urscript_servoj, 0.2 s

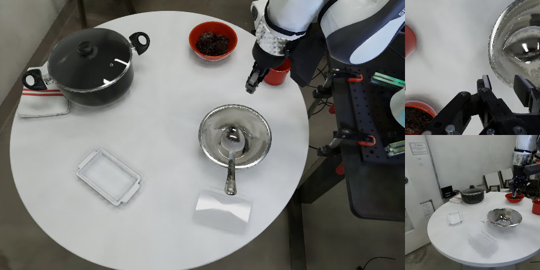R joints -13 6 9 -154 -21 166 43, 437 -13 190, 11 -6 -99, 44 90 -1, 36. Camera 539 467 814, 3 -46 -89, -100 -7 1
servoj([-0.2191, 0.0968, 0.1525, -2.6896, -0.3682, 2.8961, 0.7485])
rq_move(152)

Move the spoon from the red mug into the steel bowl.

servoj([-0.3644, 0.0502, 0.2194, -2.7661, -0.0595, 2.9863, 0.0575])
